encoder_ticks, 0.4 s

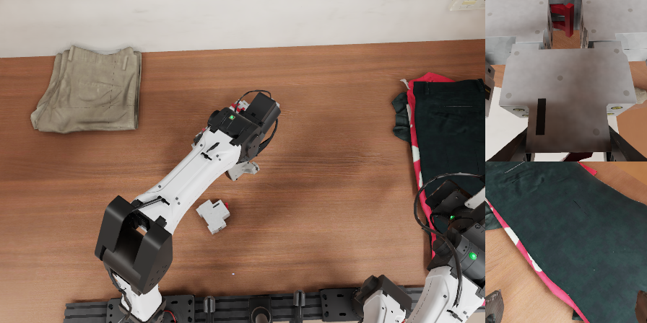R joints -44 45 40 -36 0 -1, 191 -435 201, 54 -54 -65, -70 -72 1, 89. L joints -38 110 93 -65 -41 104, 377 100 170, 48 44 -76, -66 75 1, 43. Camera 28 24 904, 36 0 -93, -4 -100 -1
1544,2556,2500,1642,2053,2040,89,1618,3298,3106,1304,1587,3227,43

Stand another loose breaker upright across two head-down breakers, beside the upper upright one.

1544,2556,2500,1642,2053,2040,88,1617,3291,3104,1300,1582,3227,36
